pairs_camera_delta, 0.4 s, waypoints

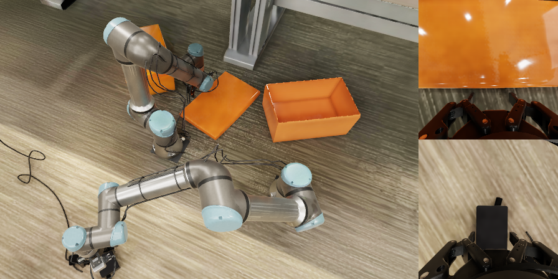R -434 479 1208, 0 53 85, -84 47 -29, 88. L -65 -272 1684, 0 53 85, -64 65 -40, 87. Camera 1298, 0 -53 -85

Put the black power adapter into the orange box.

R: position x=+1 y=+3 z=+6 rotation rx=+0.5 ry=+0.2 rz=-0.1 grip=-30
